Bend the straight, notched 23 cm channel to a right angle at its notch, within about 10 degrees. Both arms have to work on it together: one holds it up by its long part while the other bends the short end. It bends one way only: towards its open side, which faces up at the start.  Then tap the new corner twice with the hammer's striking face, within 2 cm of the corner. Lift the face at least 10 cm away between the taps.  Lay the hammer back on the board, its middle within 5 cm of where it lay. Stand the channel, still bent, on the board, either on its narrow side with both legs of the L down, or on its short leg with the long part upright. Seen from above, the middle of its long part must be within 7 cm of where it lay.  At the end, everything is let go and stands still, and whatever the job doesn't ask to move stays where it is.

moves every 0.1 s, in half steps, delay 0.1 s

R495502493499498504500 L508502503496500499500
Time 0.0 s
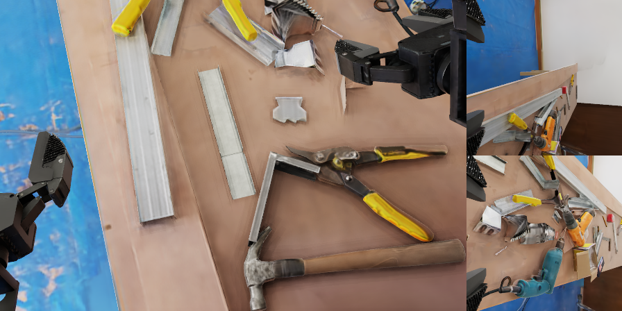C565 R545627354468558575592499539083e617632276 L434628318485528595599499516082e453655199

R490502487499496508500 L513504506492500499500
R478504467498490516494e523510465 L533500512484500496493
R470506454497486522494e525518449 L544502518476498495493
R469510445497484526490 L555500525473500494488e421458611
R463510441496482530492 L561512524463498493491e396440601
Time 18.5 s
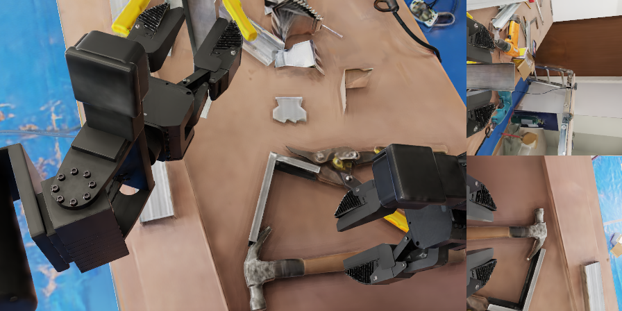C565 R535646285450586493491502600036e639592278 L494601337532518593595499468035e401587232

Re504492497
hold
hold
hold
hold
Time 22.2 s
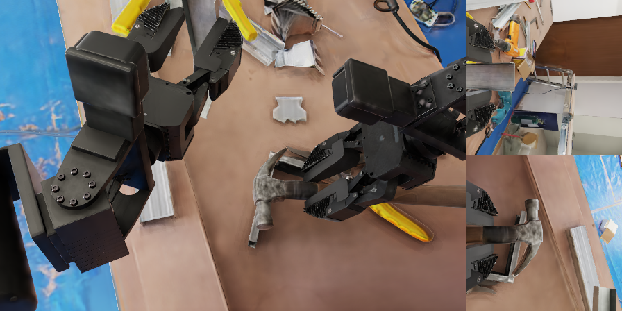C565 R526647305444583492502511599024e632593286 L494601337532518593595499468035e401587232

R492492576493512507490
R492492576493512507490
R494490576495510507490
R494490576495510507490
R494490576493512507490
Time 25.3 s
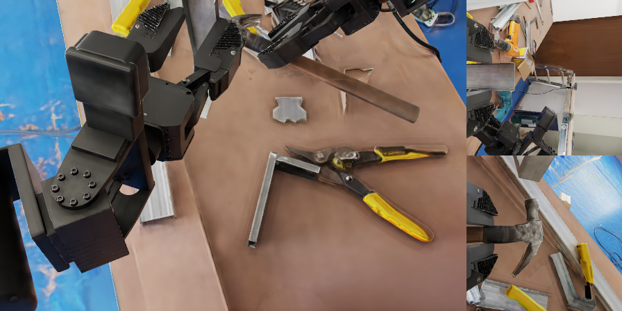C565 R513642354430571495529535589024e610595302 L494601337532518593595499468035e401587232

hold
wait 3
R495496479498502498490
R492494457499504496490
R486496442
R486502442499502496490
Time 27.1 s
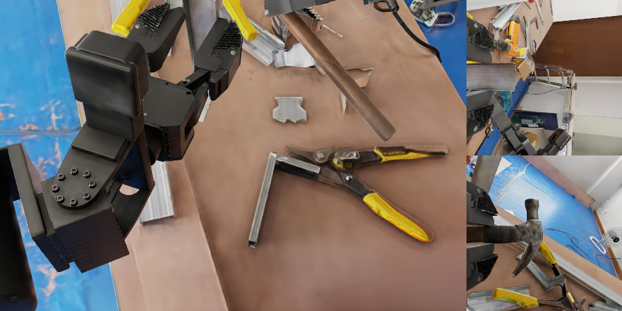C565 R514623362411545512541564565024e619599295 L494601337532518593595499468035e401587232

R501482510496506512490
R503508496498500498490
R500532482502492486490
R499542476505488478490
R496546467505486476490
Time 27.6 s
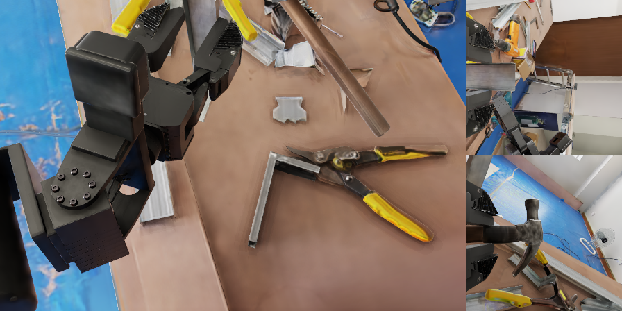C565 R515623363411543514541565564024e620600295 L494601337532518593595499468035e401587232

R495544465505486476490
R495546463507484475490
R493544461507482475490
R490538456509480477490
R486536456509478479490
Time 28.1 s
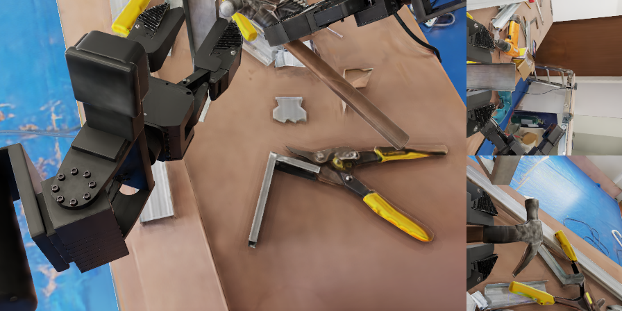C565 R515634355421561507545551573024e617598297 L494601337532518593595499468035e401587232

R482528451511478481490
R481524449510476483490
R479516449512474487490
R477510446511474491490
R493486491505484495490
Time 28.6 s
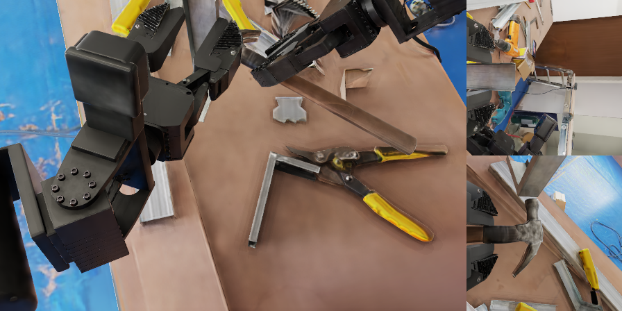C565 R510640344430571498536537586024e613595300 L494601337532518593595499468035e401587232

R510464534500494498490e484456516
R518446561e486444516
R524444564
R513468536
R505492511
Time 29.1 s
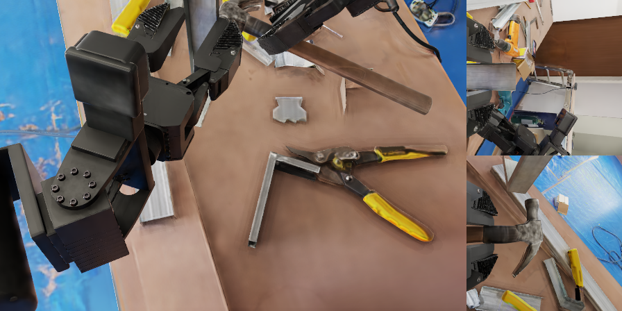C565 R513630353430572496532535588024e610587303 L494601337532518593595499468035e401587232

R502508498
R502506498
R500506498
R500506498
R500504498
hold
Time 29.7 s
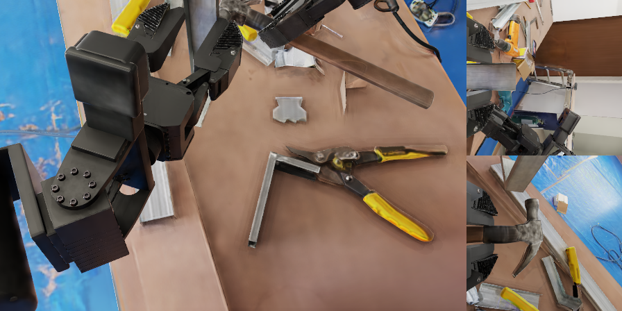C565 R513629353431572496532535588024e610586303 L494601337532518593595499468035e401587232

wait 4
R511502491502498498490 L502504500
R520506485504496497490 L504510503500496500490
R540510471507490495490 L505518505502492500490
R552514458509486495490 L509524505502492498490
R547514462509488495490 L507526505500494498490
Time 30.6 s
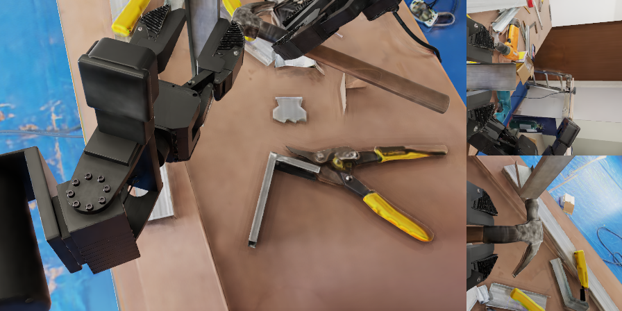C565 R519631349433574495529532590024e615586300 L495603338528517595596500472035e402589235

R538514455509488493490 L507526505500494500490
R534514444511486493490e549488466 L507526505500492500490
R536516438511484493490e554488461 L509528505500492498490
R523510461506490497490 L506520503
R512508457506490497490 L506520503500494498490
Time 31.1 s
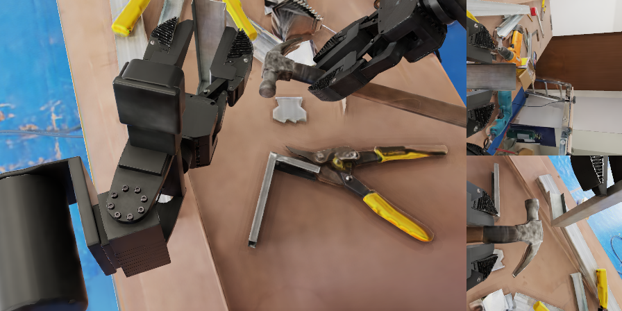C565 R529635337437578494520524595024e627584292 L496608339522516596598499478035e405593239

R510512441509488495490 L505522507502492498490
R510514427509486495490 L511530506500492500490
R504506454506492497490 L506520503
R498506455506492497490 L508518503500496498490e513524510
R495510443508492497490 L505522507502492498490e517532510
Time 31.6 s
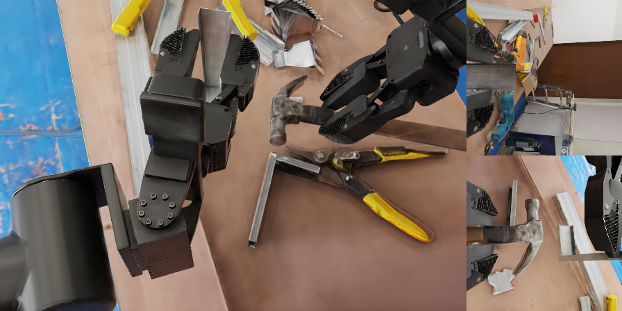C565 R531637323441580493512517598024e632584287 L498613340516515598599499484035e409598243

R494514427509488495490 L509528505500492498490
R496508455506492497490 L508516503
R496506455504492497490 L504518503500496498490
R497510445506492497490 L503524504502492500490
R494512427508488497490 L508532503500492500490
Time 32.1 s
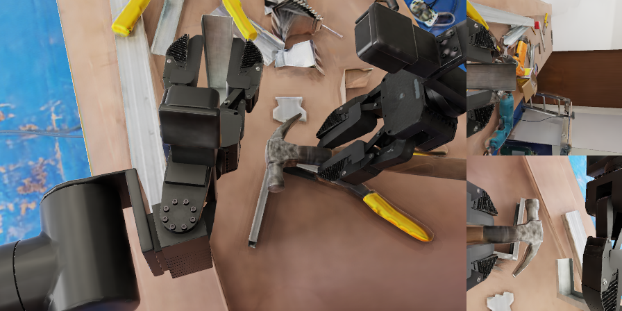C565 R529640309444583493505512599024e634583285 L498618342510513599599499490035e412603246

R496508457506494497490 L508520501
R494506455506494497490 L504520503500498498490
R493508445508492497490 L503522504502496498490
R492512426507486495490 L504532503500494500490
R496508457506492497490 L504522501
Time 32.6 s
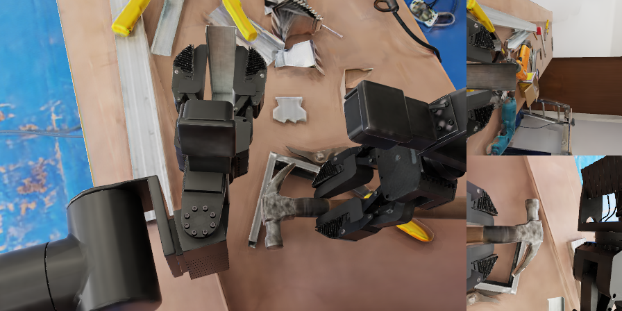C565 R528643294447585493498507600024e635583285 L499623343506512599600498494035e416608247

R495516461506494497490 L504522501e507526493
R494528453508494497490 L502526500e509530491
R492534436504488497490 L502532500500498498490
R496550455502492498490 L502530500
R497560477 L504532499
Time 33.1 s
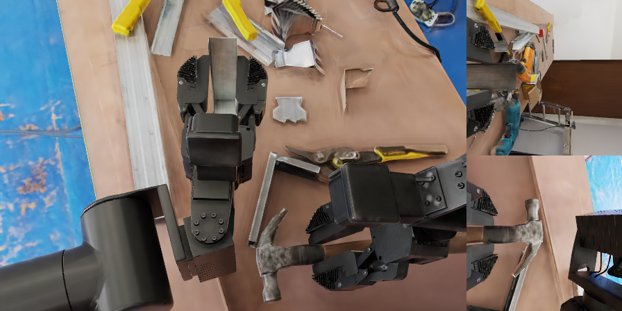C565 R526649282450586495491501600024e632585287 L500629343504511599600498496035e418613247

R502560486 L502530498
R502538488 L502518498
R501530492 L502514498
R500530498 L502514500
R503530496 L502516500
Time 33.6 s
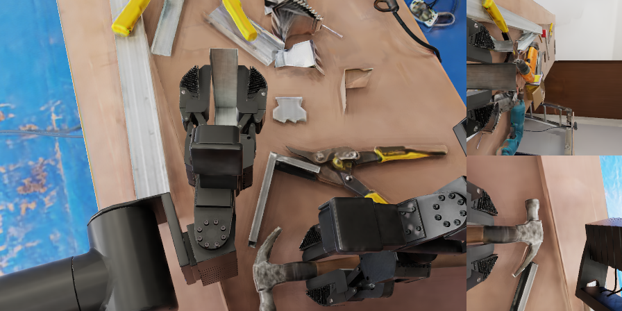C565 R526660280450586495491500600024e632590286 L500634343504511599600498496035e419616246

R501524496 L502514498
R500520498 L502510498e503516490
R500516498 L502508498e503516490
R500514498 L498506500
R500512500 L498506502
